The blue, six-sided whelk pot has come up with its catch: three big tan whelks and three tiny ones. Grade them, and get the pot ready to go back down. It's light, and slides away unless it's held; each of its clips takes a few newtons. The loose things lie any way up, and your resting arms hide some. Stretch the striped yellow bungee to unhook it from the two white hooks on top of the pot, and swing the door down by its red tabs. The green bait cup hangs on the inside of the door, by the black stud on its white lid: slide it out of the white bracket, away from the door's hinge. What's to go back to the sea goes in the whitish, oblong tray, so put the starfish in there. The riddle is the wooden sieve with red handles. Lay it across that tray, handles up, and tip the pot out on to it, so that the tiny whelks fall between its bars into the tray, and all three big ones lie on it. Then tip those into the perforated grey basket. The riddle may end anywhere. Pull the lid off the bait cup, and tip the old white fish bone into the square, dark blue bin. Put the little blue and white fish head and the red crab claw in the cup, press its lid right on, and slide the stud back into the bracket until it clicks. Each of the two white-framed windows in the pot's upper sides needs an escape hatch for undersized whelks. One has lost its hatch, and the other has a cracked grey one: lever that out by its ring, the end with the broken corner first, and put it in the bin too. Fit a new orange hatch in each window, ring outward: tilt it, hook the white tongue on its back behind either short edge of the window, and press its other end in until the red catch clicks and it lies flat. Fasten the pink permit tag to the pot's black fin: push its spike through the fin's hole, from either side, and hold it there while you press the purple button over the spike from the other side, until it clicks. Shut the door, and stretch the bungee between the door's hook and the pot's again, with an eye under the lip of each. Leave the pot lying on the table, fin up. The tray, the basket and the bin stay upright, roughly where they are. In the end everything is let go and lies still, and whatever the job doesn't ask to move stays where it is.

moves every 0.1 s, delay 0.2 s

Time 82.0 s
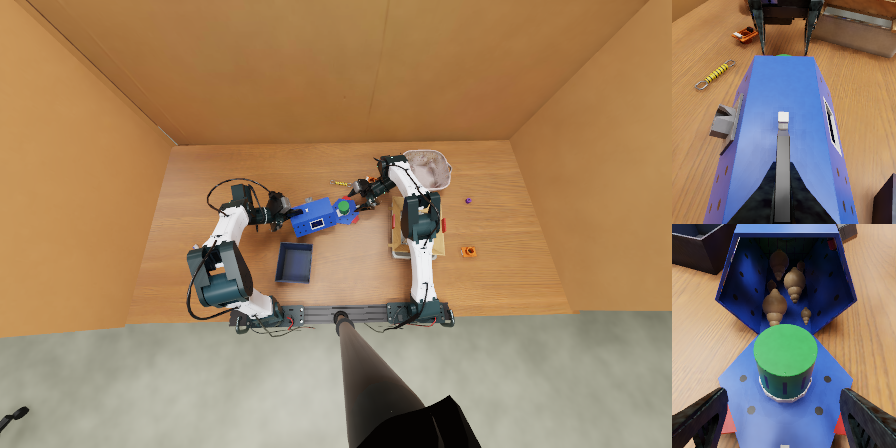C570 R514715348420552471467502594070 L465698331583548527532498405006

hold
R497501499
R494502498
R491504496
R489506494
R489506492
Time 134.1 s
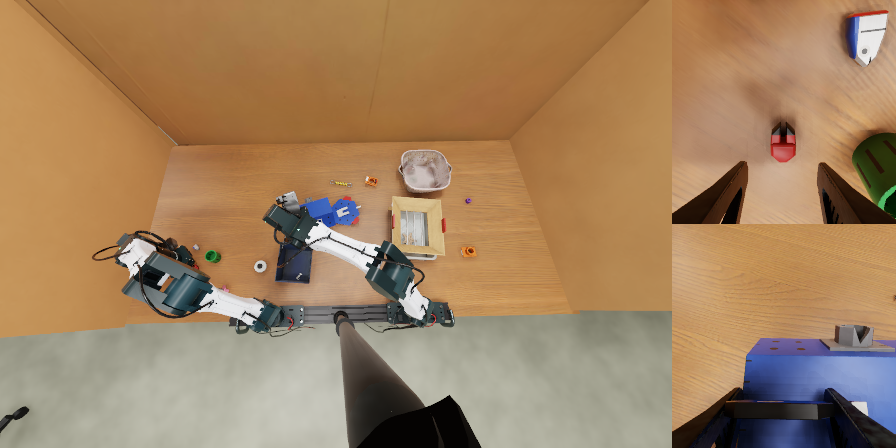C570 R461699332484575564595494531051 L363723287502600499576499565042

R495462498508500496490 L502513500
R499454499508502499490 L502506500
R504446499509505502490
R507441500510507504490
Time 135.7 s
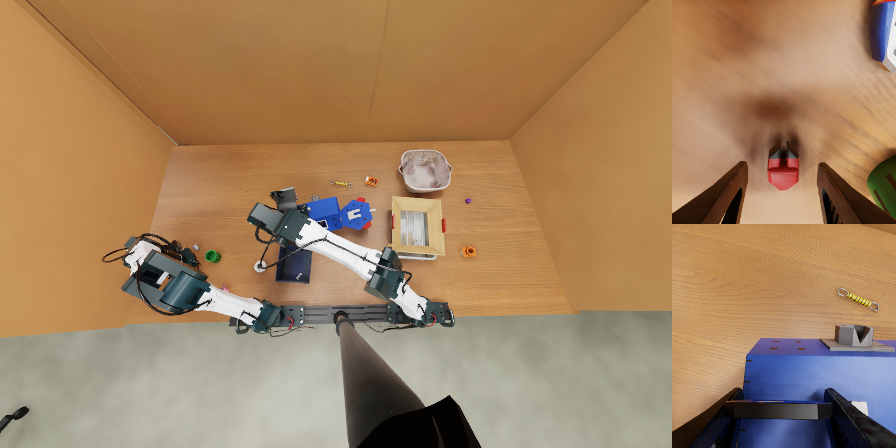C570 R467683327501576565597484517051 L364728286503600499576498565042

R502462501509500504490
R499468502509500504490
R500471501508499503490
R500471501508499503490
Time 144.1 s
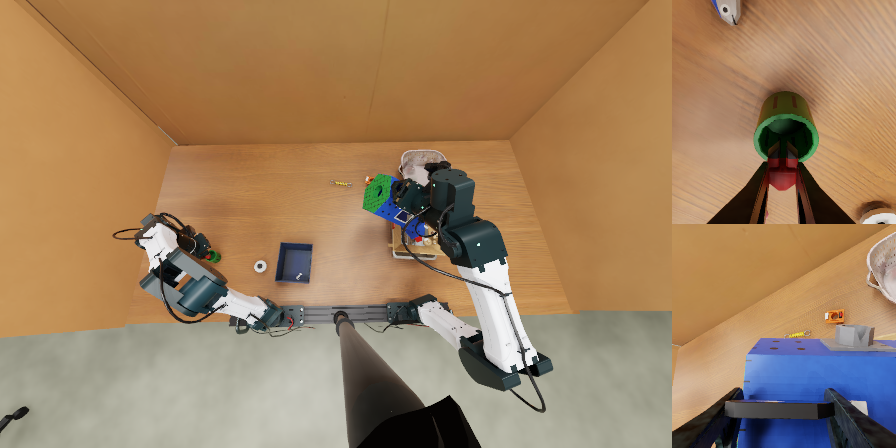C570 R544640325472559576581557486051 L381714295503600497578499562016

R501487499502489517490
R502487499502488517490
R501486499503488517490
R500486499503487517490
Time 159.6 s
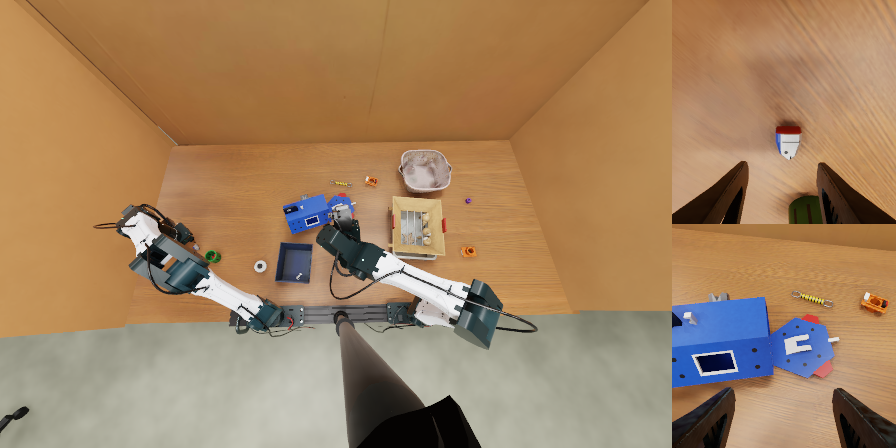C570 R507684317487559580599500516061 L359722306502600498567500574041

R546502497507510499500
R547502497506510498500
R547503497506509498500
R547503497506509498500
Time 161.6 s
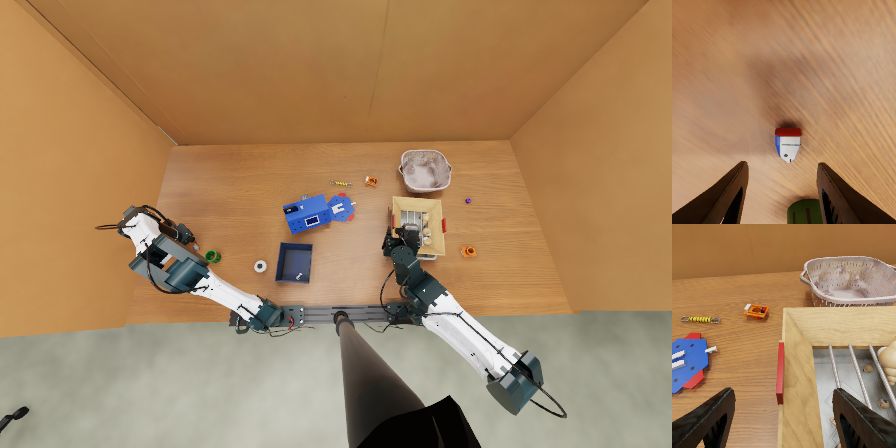C570 R552691315506539592600503493061 L359722306503600498566499575041

R500515504496500498500
R500513502496500498500
R500510501497500498500
R500509501
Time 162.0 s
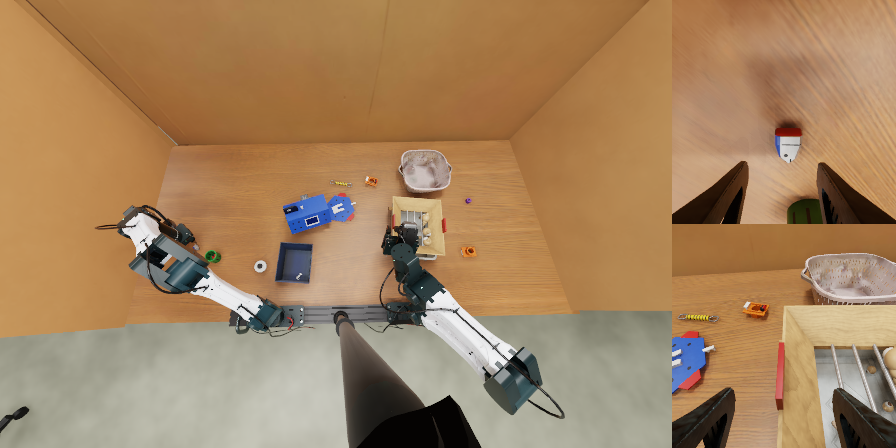C570 R551693316505541591600502493061 L359722306503600498566499575041

R501509501
R501509501
R501507501
R500504501
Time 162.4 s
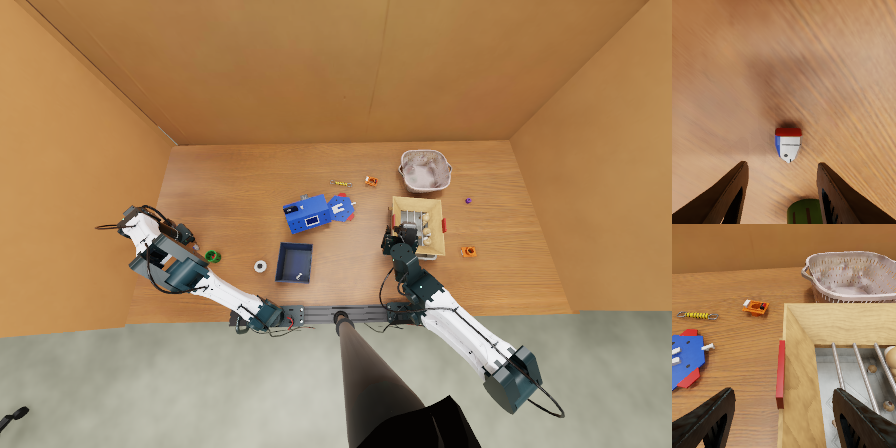C570 R552694316506542591600501493061 L359722306503600498566499575041

hold
hold
hold
hold
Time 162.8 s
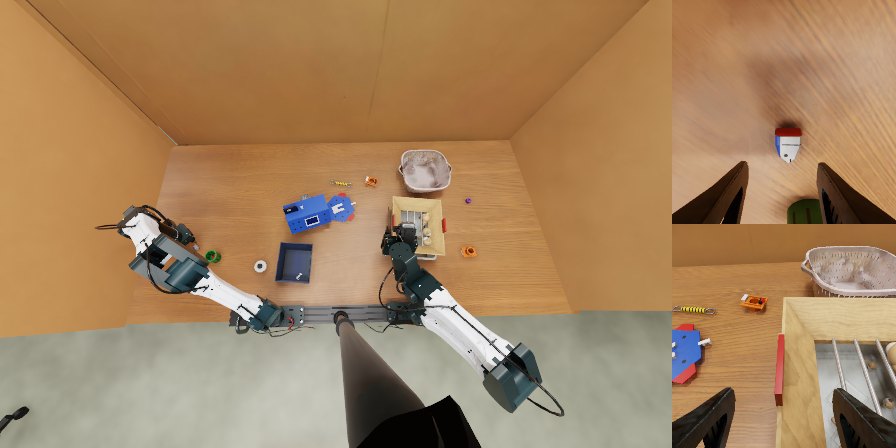C570 R551695316506542590600501493061 L359722306503600498566499575041

R499502503500500500470 L501502500
R499504506500500500470 L503505501
R499508509499500500486 L505508500
R500509510 L504510500
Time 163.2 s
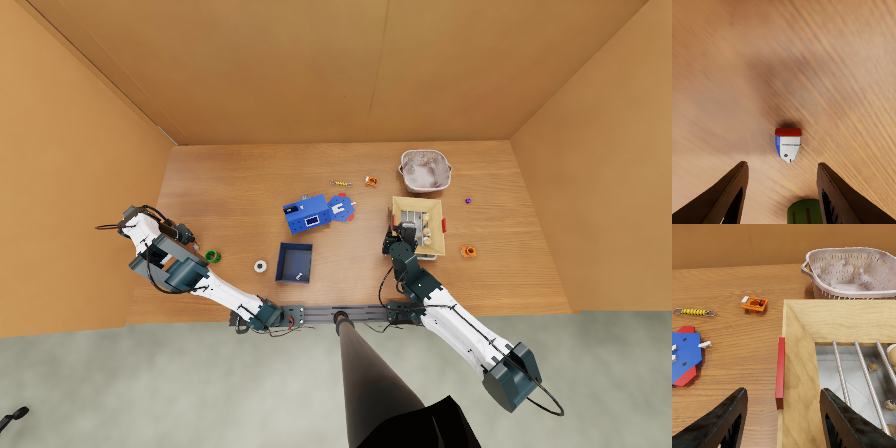C570 R551695317506542591600501493033 L359722306503600498566499575041

R500508509 L504509500
R499507507 L503508501
R499506506 L504509501
R499505506 L503509501
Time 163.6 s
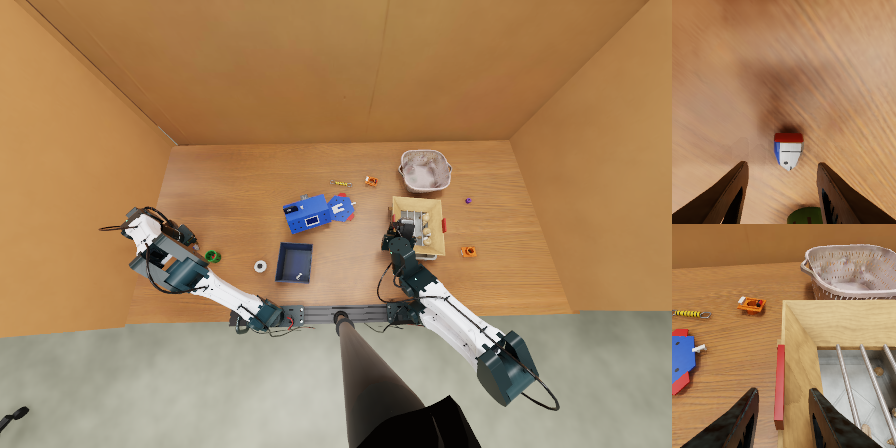C570 R551698321507543590600501492033 L360724306503600498566499575041

R500505507 L503510501
R500505507 L504511501
R500504504 L504509500
R499502501 L504507500
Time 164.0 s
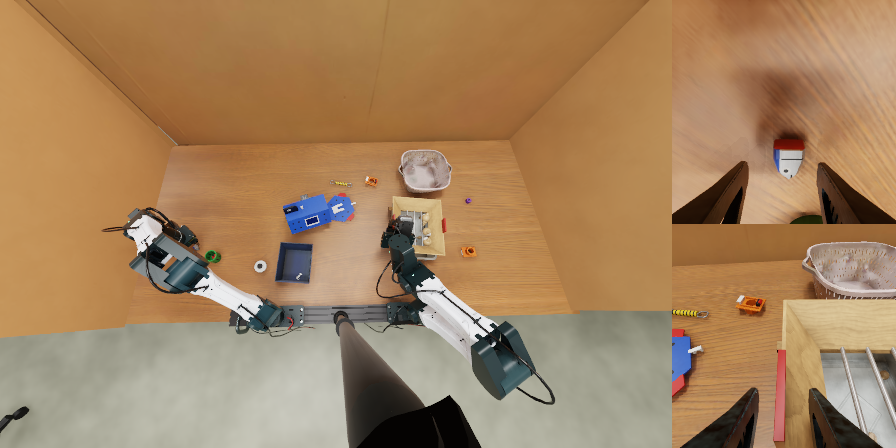C570 R552699323507543590600501492033 L359726306502600499566499575041

L503505501
L503504501
L503504501
L503504501
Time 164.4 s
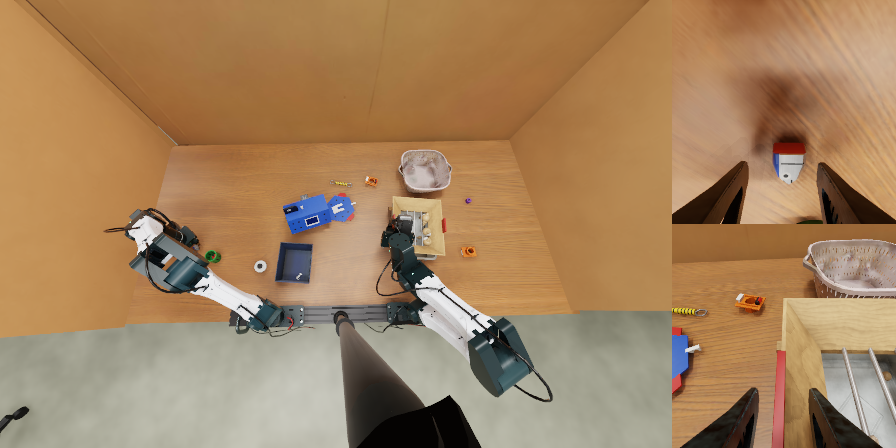C570 R552700324506543590600500493033 L360727306503600498566499575041

L503503501
L502502501
hold
hold
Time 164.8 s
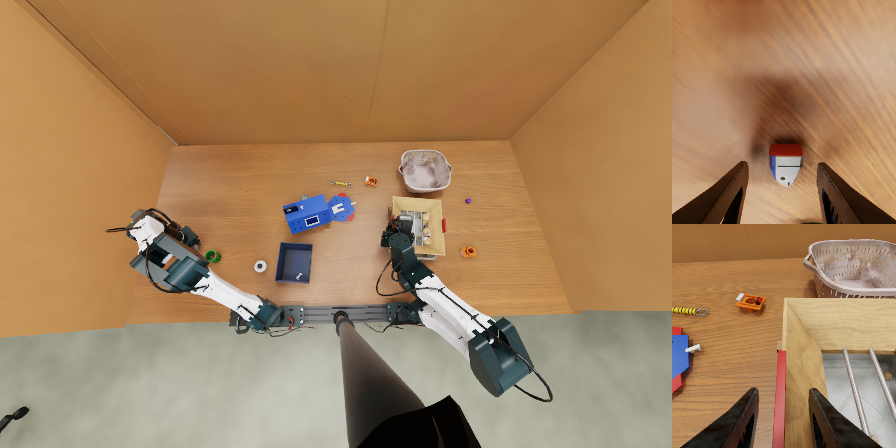C570 R552700324506544590600500493033 L360728306503600498566499575041

hold
hold
R499499500500500500467 L500500500500500501460
R499499500500500500467 L500500500500500501460
R500499500500500500490 L500499499500500500482
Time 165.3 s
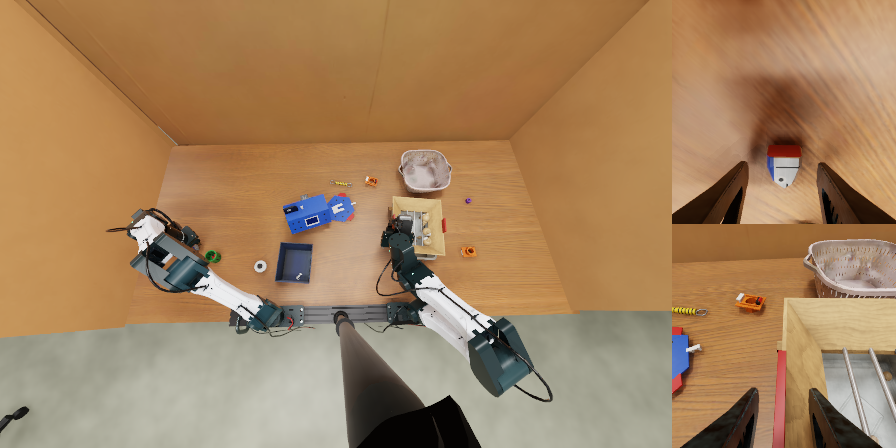C570 R552700324506544590600500493010 L360728306503600498566499575017

R499499500500500500495 L501499499500500500483
R499500500500500501495 L500499500500500500483
R499500500500500501495
hold
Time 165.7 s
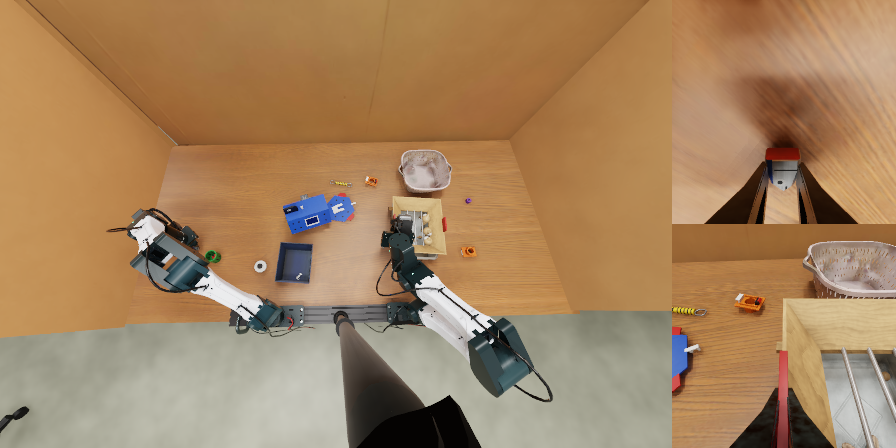C570 R552700324507543590600500493005 L360728306503600498566499575018

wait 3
R500494500 L501486499
R500488500 L503472498
R500483501 L508460496
R498479504 L507449499503500504490
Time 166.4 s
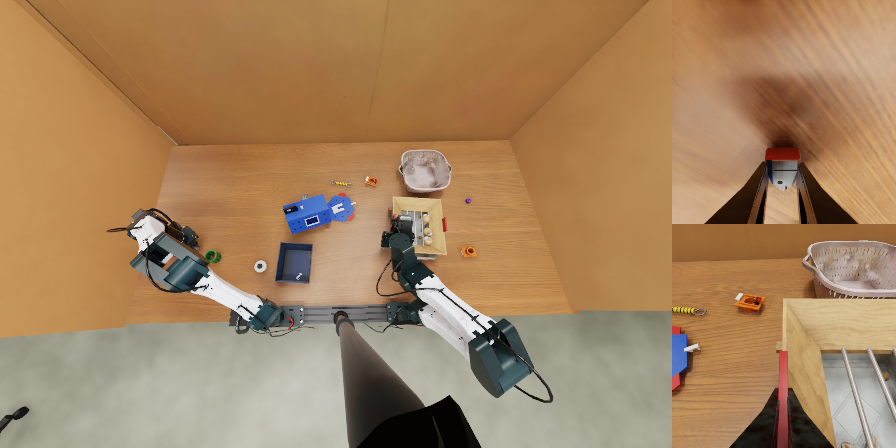C570 R552700323507544589600499493005 L363728304507600495566499575018

R497478505503500501495 L503447502505500507490
R497474506504500501495 L509448499505500507490
R498471507505500501495 L517454493504500505490
R498470508506501501495 L520462491502500503490
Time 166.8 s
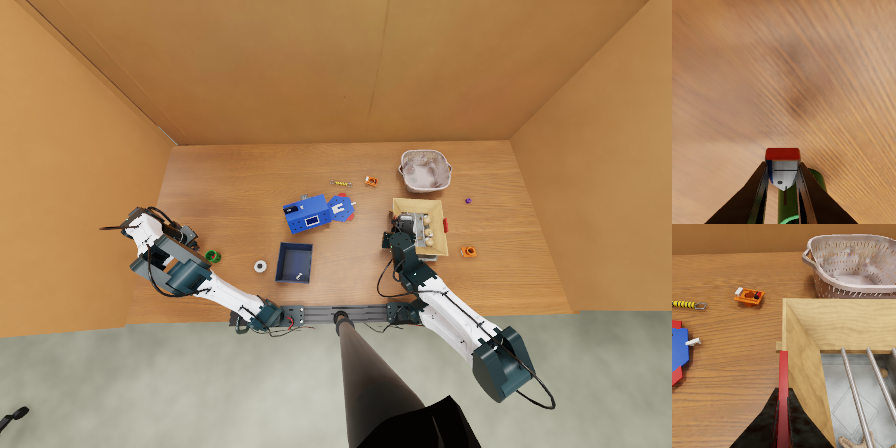C570 R552699322506548588600499493005 L366717303506600496566499575018

R498472508506501501495 L521473490502500502490
R499476507506501500495 L521483490
R500479507506501500495 L522488489
R500479507506501499495 L518488492502499502490
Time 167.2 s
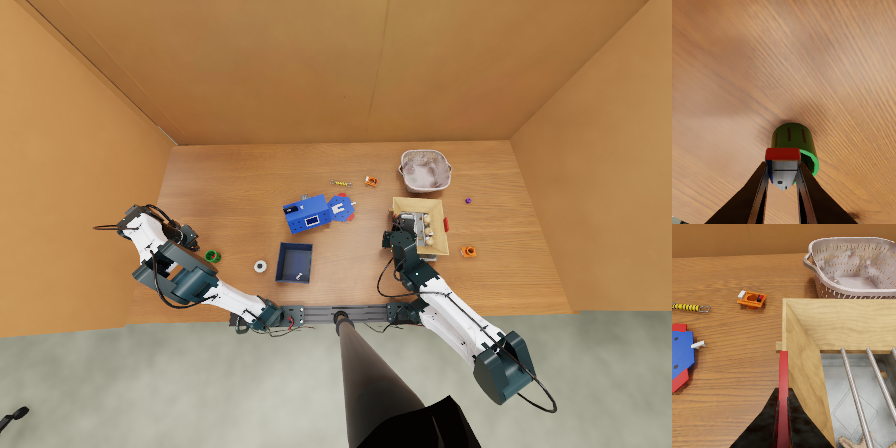C570 R552696322506548588600500493005 L375711299507600495567499574018

R501480507506501499495 L508487498503499504490
R501480507506501499495 L502492500504499504490
R501482506505501499495 L500496501504500504490
R501487505504501499495 L500498501503500503490
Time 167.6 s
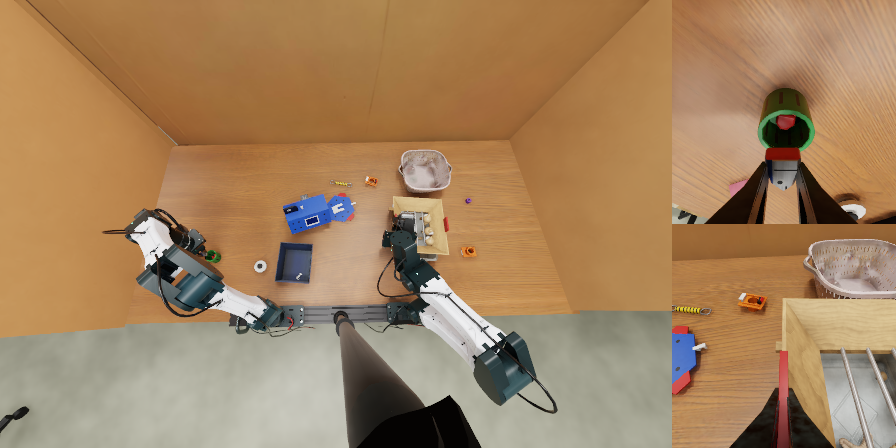C570 R551695323505546588600501494005 L380711296507600494566499575018

R502493503 L500497501503500503490
R502498501 L499496502503500503490
L499497502503500503490
L498496503503500503490
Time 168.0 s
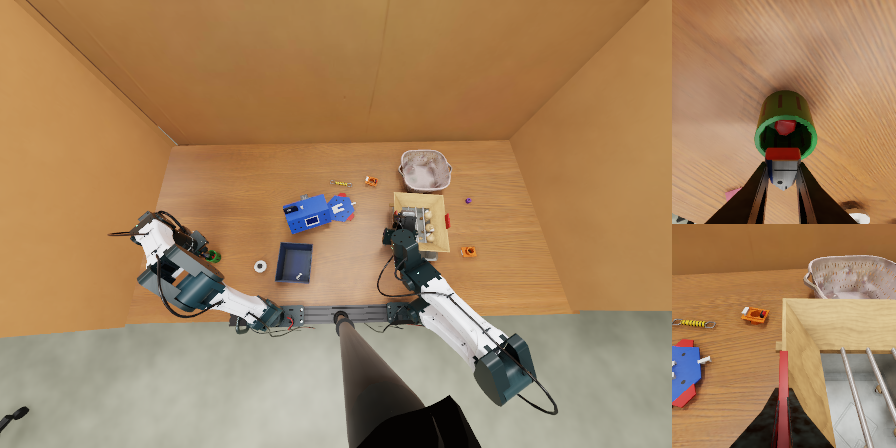C570 R551691324506543590600501493005 L381714296508600494566499575018

L498494503503500503490
L498492503503500503490
L498491503503500503490
L498490503503500503490
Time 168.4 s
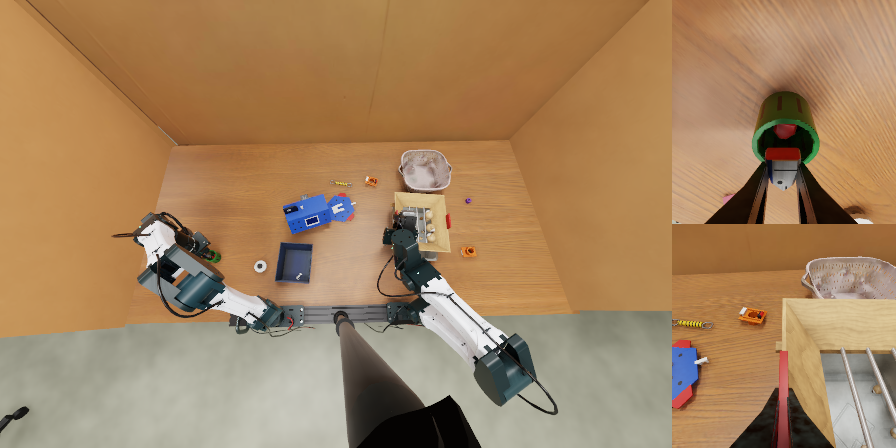C570 R552691324507543590600500493005 L381716295508600494566499575018

L497490503503500503490
L497490504503500503490
L497491503503500503490
L498493503503500502490
L499496502
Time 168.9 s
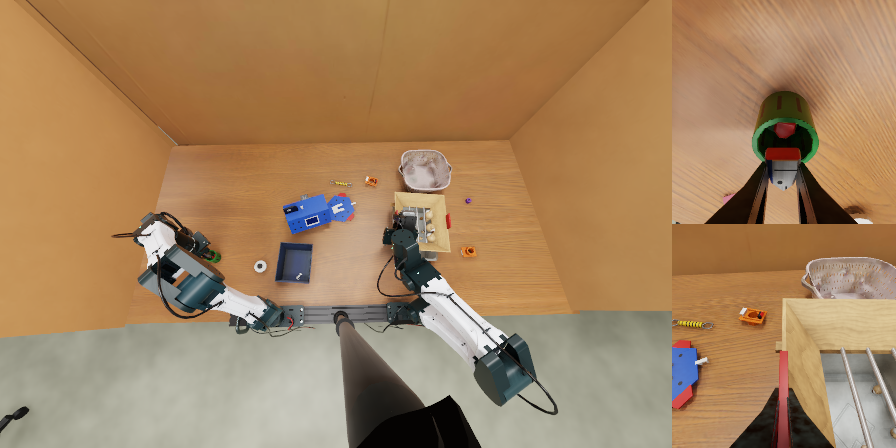C570 R552691324507543590600500493005 L381714296506600495567499575018

hold
hold
hold
R511494508498499499495 L499502500
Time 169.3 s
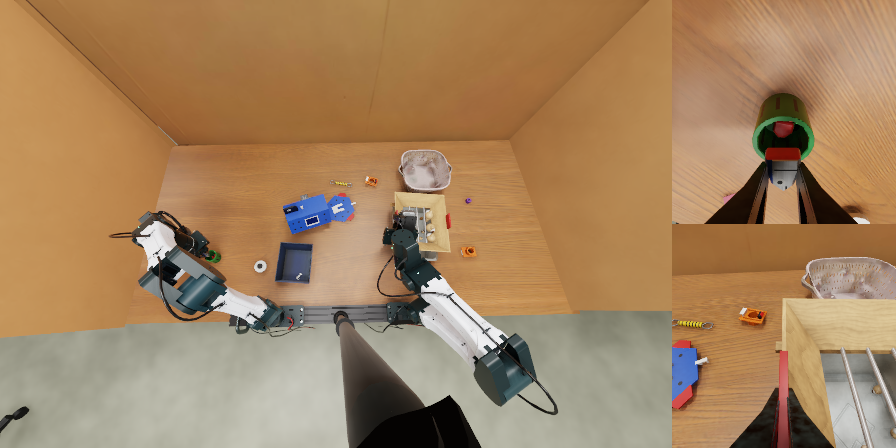C570 R552691324507543590600500493005 L380713296505600497567499575018

R521488516498498498495 L499505500
R522487518497497497495 L500506500
R520491519495493495495 L501509499
R520495520494491495495 L502510498
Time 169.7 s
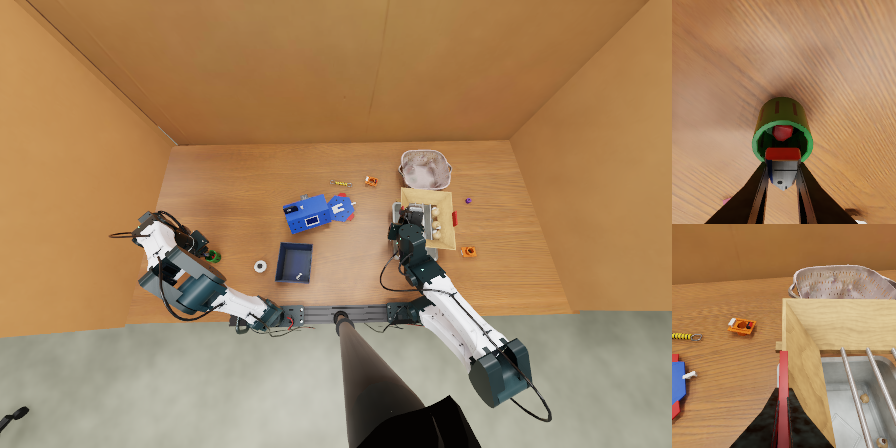C570 R560686329511542590599499488005 L380714297504600498567499575018

R517496519494491496495 L502510498
R516498520494490496495 L502511498
R518499522495489496495 L502512499
R518501520495490497495 L503512499
